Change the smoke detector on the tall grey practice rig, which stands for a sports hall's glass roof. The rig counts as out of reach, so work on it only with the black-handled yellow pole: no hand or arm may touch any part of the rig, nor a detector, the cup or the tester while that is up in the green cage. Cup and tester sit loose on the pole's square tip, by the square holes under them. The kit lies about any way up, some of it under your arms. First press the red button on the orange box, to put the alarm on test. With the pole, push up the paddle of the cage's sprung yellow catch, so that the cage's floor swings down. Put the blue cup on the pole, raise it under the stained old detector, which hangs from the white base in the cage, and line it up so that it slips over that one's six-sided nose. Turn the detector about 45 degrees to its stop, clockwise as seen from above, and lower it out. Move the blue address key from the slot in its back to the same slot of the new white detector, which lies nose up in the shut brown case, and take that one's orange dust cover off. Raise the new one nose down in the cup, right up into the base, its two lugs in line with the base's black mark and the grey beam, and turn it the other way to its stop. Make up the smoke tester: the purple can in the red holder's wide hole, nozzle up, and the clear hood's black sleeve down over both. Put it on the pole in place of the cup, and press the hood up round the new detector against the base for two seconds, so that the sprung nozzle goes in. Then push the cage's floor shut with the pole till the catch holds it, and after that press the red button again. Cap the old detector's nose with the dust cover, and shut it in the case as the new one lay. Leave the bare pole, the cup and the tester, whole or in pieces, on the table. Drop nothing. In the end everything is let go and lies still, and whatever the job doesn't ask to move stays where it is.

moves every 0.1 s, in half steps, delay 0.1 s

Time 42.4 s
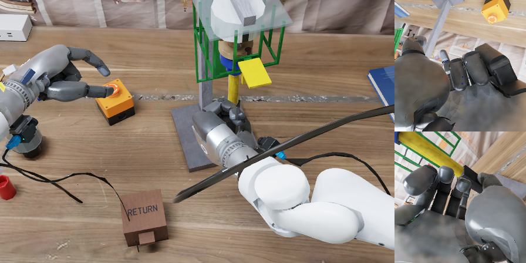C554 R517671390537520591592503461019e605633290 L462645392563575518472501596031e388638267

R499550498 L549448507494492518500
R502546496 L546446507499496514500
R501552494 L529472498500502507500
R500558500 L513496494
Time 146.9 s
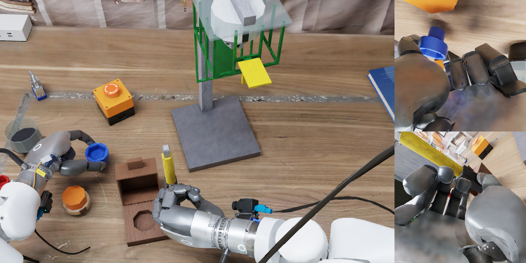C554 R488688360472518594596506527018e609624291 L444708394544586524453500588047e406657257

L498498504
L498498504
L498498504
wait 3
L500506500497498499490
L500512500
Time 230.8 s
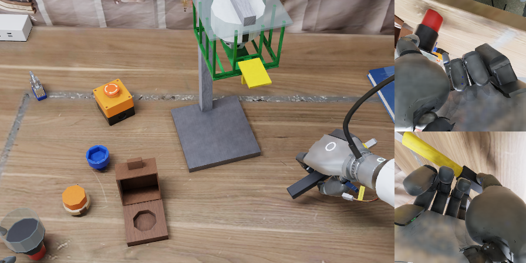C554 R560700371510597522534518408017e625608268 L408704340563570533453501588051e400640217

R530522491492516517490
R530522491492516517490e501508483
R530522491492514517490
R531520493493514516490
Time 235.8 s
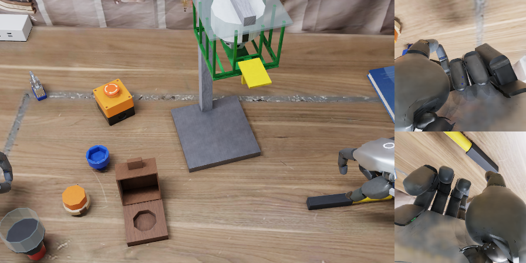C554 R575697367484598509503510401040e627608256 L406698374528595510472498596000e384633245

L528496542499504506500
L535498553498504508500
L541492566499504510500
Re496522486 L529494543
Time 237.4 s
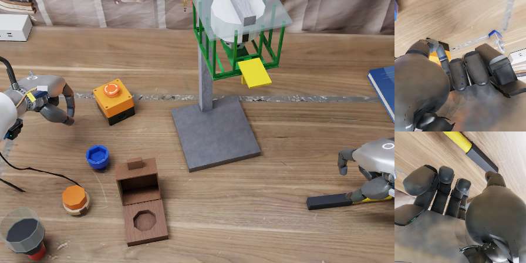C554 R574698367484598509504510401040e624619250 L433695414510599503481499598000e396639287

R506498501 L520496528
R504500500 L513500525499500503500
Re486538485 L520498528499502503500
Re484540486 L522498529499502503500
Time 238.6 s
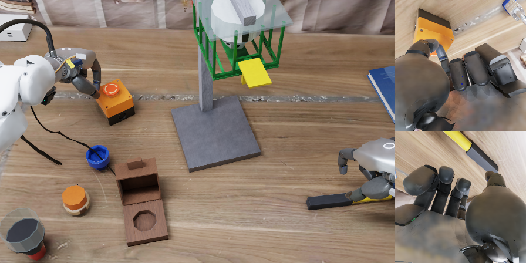C554 R575697367483598510503510401040e621628247 L445694431504600501484499599000e409637306

L512498519
L508498516
L509500518499500503500
L514496519
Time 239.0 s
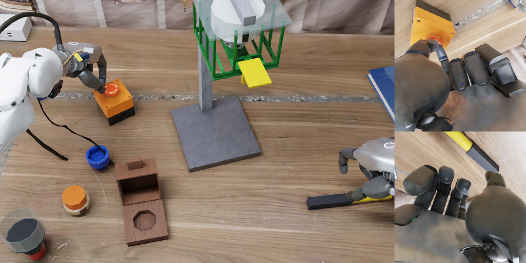C554 R575697367484598510503510401040e621628247 L447694434502600501484500599000e412635310

L510496513
L506498510
L507498512499500503500
L511496514
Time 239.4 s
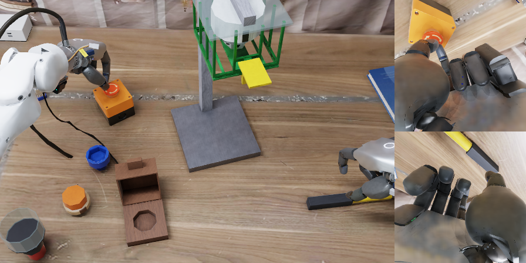C554 R575697367484598510503510401040e621628247 L449694436502600500485500599000e415634313

L511496514
L506498510
L502498508
Re496508498 L500498504
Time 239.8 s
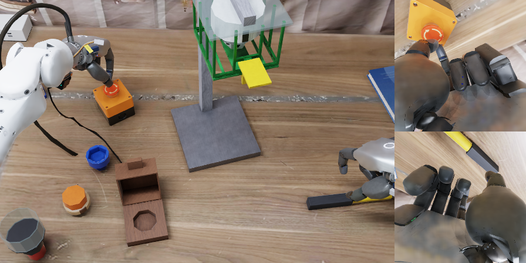C554 R575697367484598510503510401040e620628247 L451694438501600500485500599000e417633315

Re496508498
L502498503
hold
hold
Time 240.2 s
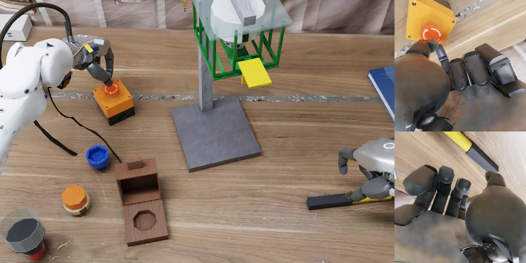C554 R575697367484598510503510401040e620629246 L451694439501600500485500599000e417633315

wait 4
L502508496500502500500
L503516493
L500522493
L499526494
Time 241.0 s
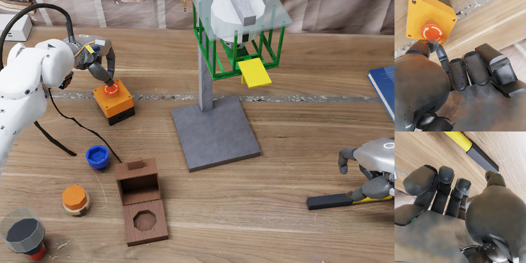C554 R575697367484598510503510401040e620629246 L451694439501600501486499599000e418633315

L500524496
L500522496
L498520497
L498520497
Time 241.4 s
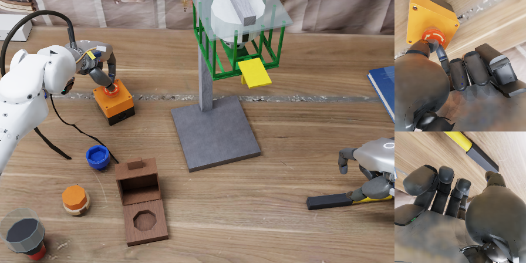C554 R575697367484598510503510401040e620629246 L451698439501600501486499599000e418634315

L498518497
L500514496
L500508496
L499508494
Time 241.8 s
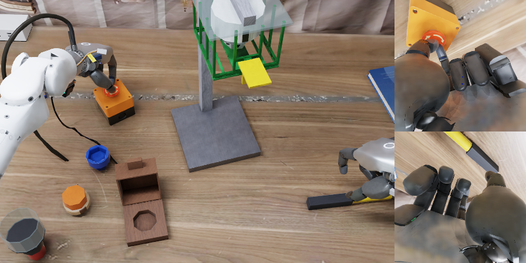C554 R575697367484598510503510401040e620629246 L451699439501600501486499599000e419634315

L499508494
L499508494
L500508496
L500508496
L500506496
L498506497
L498506497
L498506497
L498506497
L498506497
L498506497
L498504497
L498504497
L498506497
L500506496
L498498497
L498490497
L499478498
L499466503
L485436488503506505500
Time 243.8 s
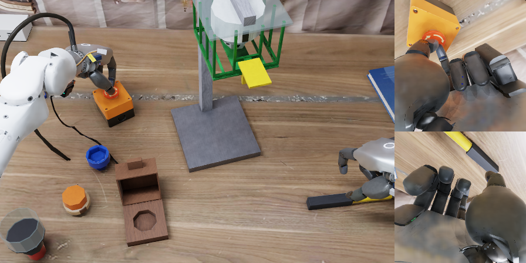C554 R575697367484598510503510401040e620629246 L451699437500600499486501599000e417634314

L472412473506510510500
L463420466509512511540
L467440462509514511540
L464458454508514514540
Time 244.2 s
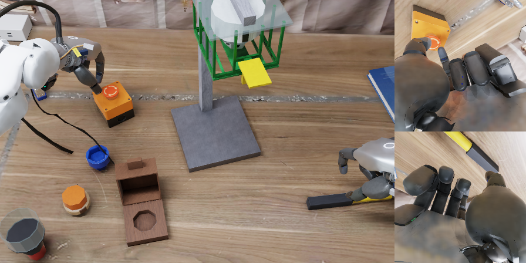C554 R575697367484598510503510401040e620629246 L444689429492600499493500600025e408633309

L479464473507510507538
L480464475507510507525
L471460464507514512508
L461458456507514515500
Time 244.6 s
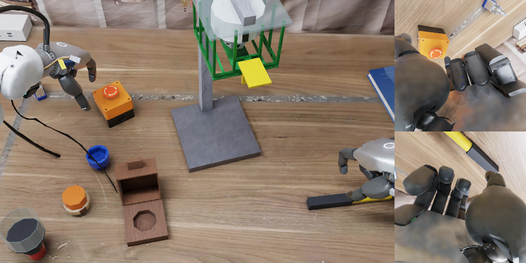C554 R575697367484598510503510401040e620629246 L438686420483599502501498600071e399632301

L478464476507510507500
L480464475507510507500
L471460461507512512500
L461456456508514514500
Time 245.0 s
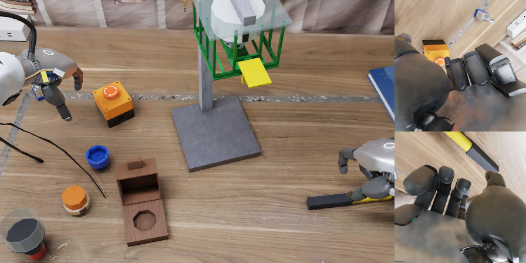C554 R575697367484598510503510401040e620629246 L432683413477597504508498600071e392629295

L480464475508510509500
L480468472508510509500
L476466458507516512500e461450456
L467464450508516516500
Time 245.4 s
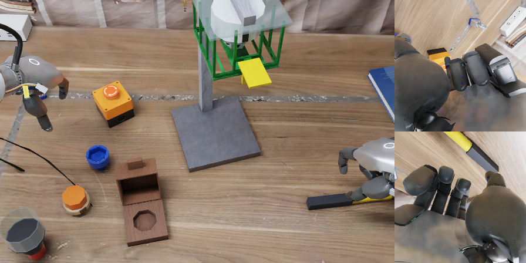C554 R575697367484598510503510401040e620629246 L425679404469595508515497599071e385623287

L483470473506510510500
L505492466506512510500
L513506452508518514500e487488456
L514514439508520516500e488490451
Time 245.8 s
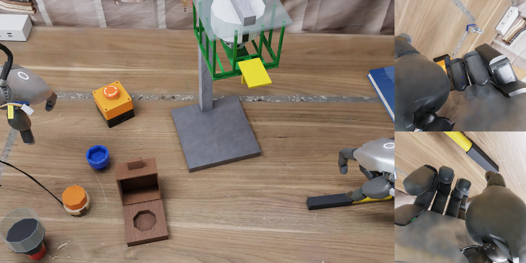C554 R575697367484598510503510401040e620629246 L419678393459590514525497597071e378613278

L530520449505516511500
L538524462506512510500
L546532464505512509500e506542475
L536518475505510504500e510550478
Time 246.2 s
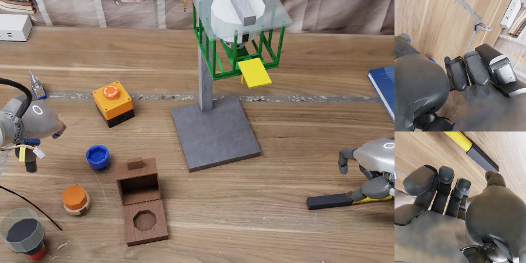C554 R575697367484598510503510401040e620629246 L423686382450584520535498594071e377613271

L530506488503506498500
L521496499506504501500
L525504494504504502500e511534491
L529510489504506502500e513540487
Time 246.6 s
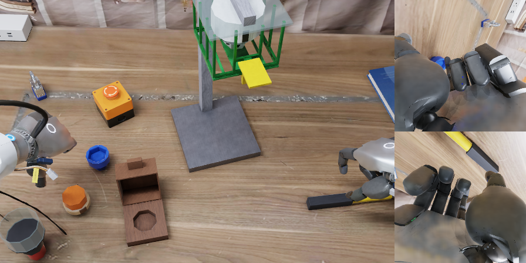C554 R575697367484598510503510401040e620629246 L426691378448583522538499592071e379620267

L530508491504506500500
L526504493506506501500
L526506493504506502500
L530508491503506501500
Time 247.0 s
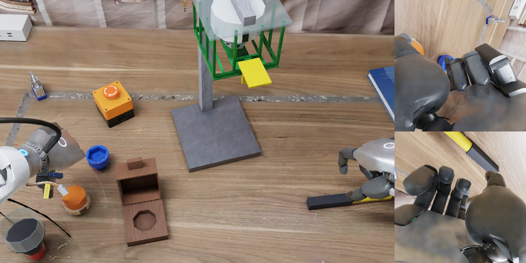C554 R575697367484598510503510401040e620629246 L430696374447581524541500591071e380626265

L528508492506504501500e509522492
L526506493506504501500e509522492
L529510489503506501500
L526508493504506502500
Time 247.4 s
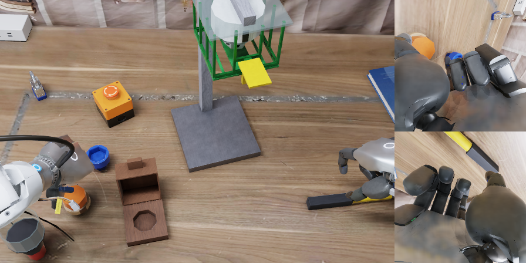C554 R575697367484598510503510401040e620629246 L433700371445579526543500590071e382629263

L526506493503506501500
L524502497
L520496502504504500500
L515492505
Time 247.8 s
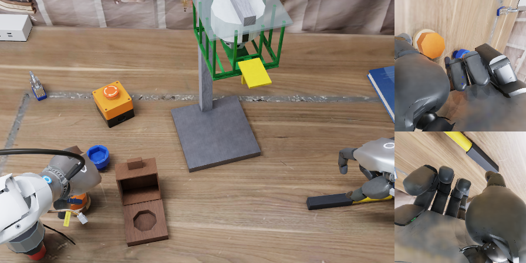C554 R575697367484598510503510401040e620629246 L436704368444578527545502589071e383631263

L515492505
L515494505504502500500
L518496503
L518496503504504500500
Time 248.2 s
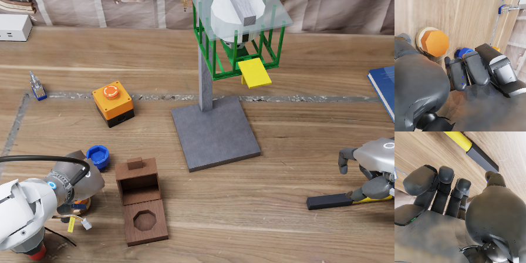C554 R575697367484598510503510401040e620629246 L437706367443577528546502589071e383632262

L514490508504504500500
L512486509
L512482512
L510482513505502497500
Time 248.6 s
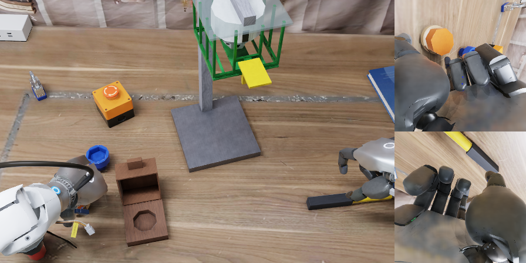C554 R575697367484598510503510401040e620629246 L438707365443577528547503588071e383633262

L508482514
L508484514
L506488510
L504490507
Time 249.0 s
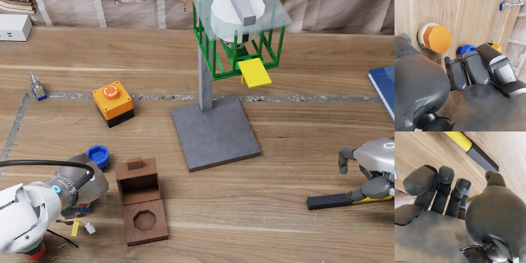C554 R575697367484598510503510401040e620629246 L439706366444577529548501588071e383632262

L502494503
hold
hold
hold
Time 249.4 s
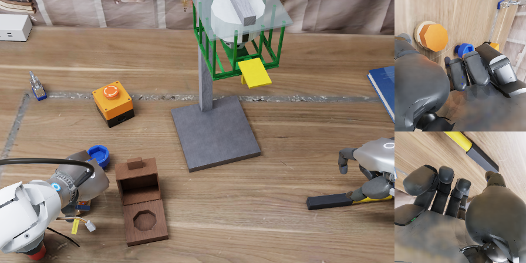C554 R575697367484598510503510401040e620629246 L439705367444577530548500588071e384633262

L496508505
L493518507501498502500
L486524508
L488526507
L485520509
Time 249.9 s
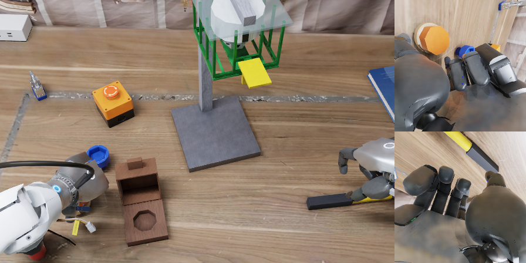C554 R575697367484598510503510401040e620629246 L438708368444577531547500588071e384634262

L487518506
L489516505
L490514504
L489514505
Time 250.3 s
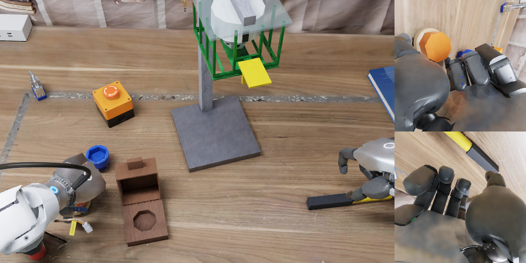C554 R575697367484598510503510401040e620629246 L436711370443577530547500588071e385634263

L489514505
L490510504
L495506503
hold
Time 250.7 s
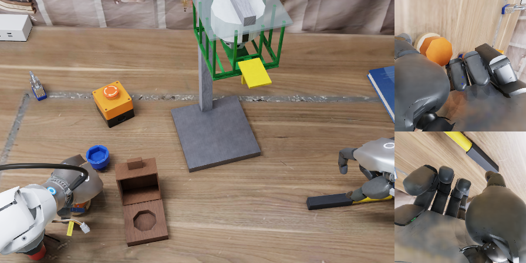C554 R575697367484598510503510401040e620629246 L435713370443577530547500588071e385635263

hold
hold
L499502498500500500461
L499502498500500500461
